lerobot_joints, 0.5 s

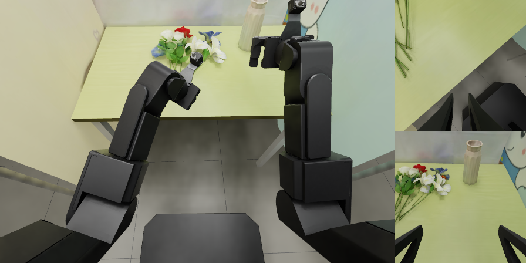R joints -22 1 4 -105 -1 -3 67, 650 -181 242, 87 3 -50, 3 -100 0, 99. L joints 22 -2 -18 94 18 -18 -84, 579 41 123, 40 -35 -85, -64 -77 1, 19. Torso joints 60. Base. Camera 218 25 547, 49 -1 -87, -1 -100 0
{"right_j1.pos": -22.3, "right_j2.pos": 1.4, "right_j3.pos": 4.5, "right_j4.pos": -104.8, "right_j5.pos": -1.2, "right_j6.pos": -3.0, "right_j7.pos": 66.8, "right_grip.pos": 99, "left_j1.pos": 22.1, "left_j2.pos": -2.2, "left_j3.pos": -18.1, "left_j4.pos": 94.0, "left_j5.pos": 18.4, "left_j6.pos": -17.7, "left_j7.pos": -83.6, "left_grip.pos": 19, "t1.pos": 60.0, "forward.pos": 0.0, "left.pos": 0.0, "turn_left.pos": 0.0}

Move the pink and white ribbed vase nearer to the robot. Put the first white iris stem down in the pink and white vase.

{"right_j1.pos": -22.3, "right_j2.pos": 1.4, "right_j3.pos": 4.5, "right_j4.pos": -104.8, "right_j5.pos": -1.2, "right_j6.pos": -3.0, "right_j7.pos": 66.8, "right_grip.pos": 99, "left_j1.pos": 22.1, "left_j2.pos": -2.2, "left_j3.pos": -18.1, "left_j4.pos": 94.0, "left_j5.pos": 18.4, "left_j6.pos": -17.7, "left_j7.pos": -83.7, "left_grip.pos": 20, "t1.pos": 60.0, "forward.pos": 23.7, "left.pos": -4.7, "turn_left.pos": 0.0}
